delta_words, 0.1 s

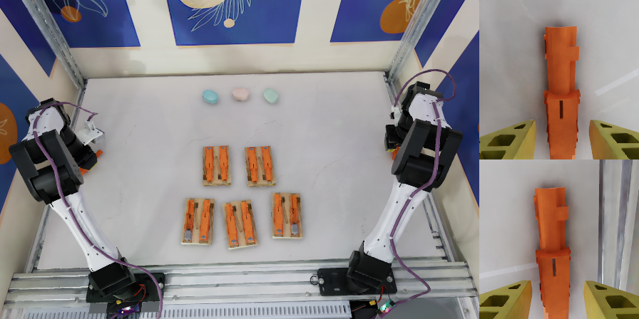R 497 925 586, 16 99 0, 98 -16 -11, 36. L -508 931 547, 1 100 0, 85 0 -52, 35. Camera 954, -1 86 51, 100 2 0

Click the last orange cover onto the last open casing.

R left 1 down 9 near 1 tipnear 1 tipleft 1 open 1 L right 1 down 5 near 1 tipnear 1 open 1
